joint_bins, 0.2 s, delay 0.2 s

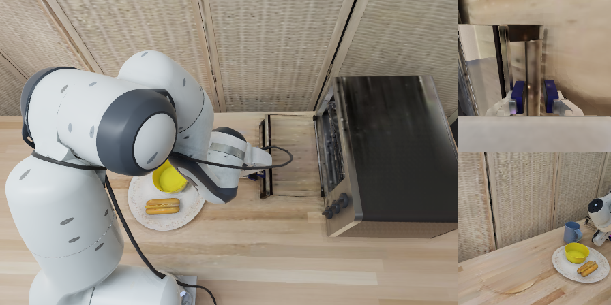R joints -5 26 -24 -141 -101 153 117, 358 -271 28, 0 -65 -76, -1 76 -65, 22. Camera -1 -250 919, 44 7 -89, 3 -100 -6

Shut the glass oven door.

127 128 129 128 128 128 128 67
